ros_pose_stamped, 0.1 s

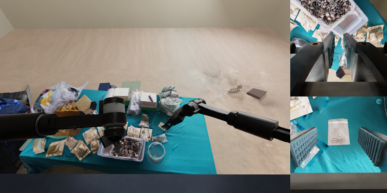R 606 -147 68, 23 36 -91, 85 -52 1, 62. L 407 154 251, 36 22 -91, -55 83 -2, 14. Base. Camera 109 -2 908, 66 0 -75, 0 -100 1
right_pose: {position: {x: 0.6056, y: -0.1468, z: 0.0677}, orientation: {x: -0.851, y: -0.478, z: -0.191, w: 0.104}}
right_gripper: {position: 0.0619}
left_pose: {position: {x: 0.4073, y: 0.1537, z: 0.2507}, orientation: {x: -0.284, y: 0.934, z: 0.053, w: 0.210}}
left_gripper: {position: 0.0138}
base: {forward: 0.0000, left: 0.0000, turn_left: 0.000}

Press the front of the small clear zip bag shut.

right_pose: {position: {x: 0.6077, y: -0.1464, z: 0.0664}, orientation: {x: -0.853, y: -0.476, z: -0.190, w: 0.103}}
right_gripper: {position: 0.0587}
left_gripper: {position: 0.0162}
base: {forward: 0.0000, left: 0.0000, turn_left: -0.001}
